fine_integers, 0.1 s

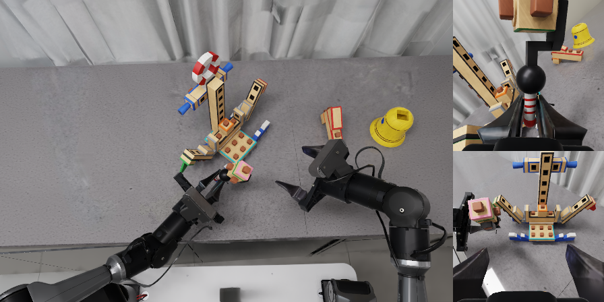R 247 -148 253, 55 65 -52, 77 -64 0, 93. L 271 16 150, 76 -64 -11, -61 -63 -47, 12. Camera -6 -8 888, 42 1 -91, -2 -100 -2
24708,-14757,25298,-22051,-10271,-12326,9339,27099,1648,14979,18543,-12701,19923,1235

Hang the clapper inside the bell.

26155,-17620,23779,-23055,-8822,-12302,9446,27096,1645,14981,18539,-12705,19924,0
